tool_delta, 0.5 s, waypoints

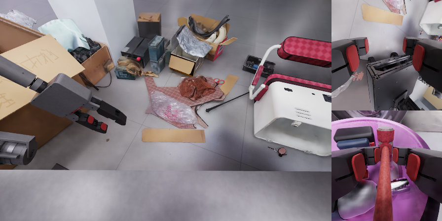R 776 986 -288, 78 58 -25, -31 0 -95, 40. L -241 585 324, 55 84 0, 84 -55 0, 106. Base. Camera 1066, 0 82 57, 100 0 0

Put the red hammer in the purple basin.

R528501454499497500508 L500500500500500500500
